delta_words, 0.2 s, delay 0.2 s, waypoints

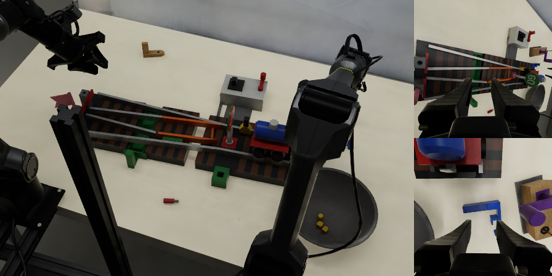R 283 854 716, -1 100 8, 28 -7 96, 35. L -256 753 823, 56 81 19, 83 -56 -6, 28. Camera 960, 0 78 63, 100 0 0

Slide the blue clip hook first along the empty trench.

R right 31 down 34 away 13 tipnear 3 ccw 5 tipright 2 open 1 L up 1 tipaway 0 open 1
